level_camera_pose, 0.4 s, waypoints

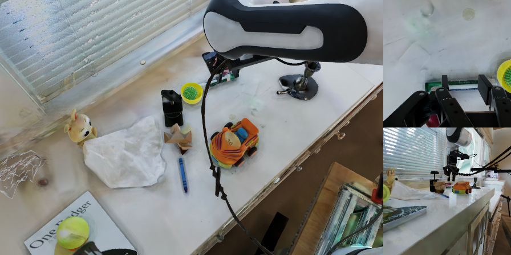R 88 598 458, -1 100 -3, -93 -2 -37, 42. Camera 666, 0 89 46, 100 0 0
R522649365499600497407498463042

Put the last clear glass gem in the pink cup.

R526654343500600500400500500042
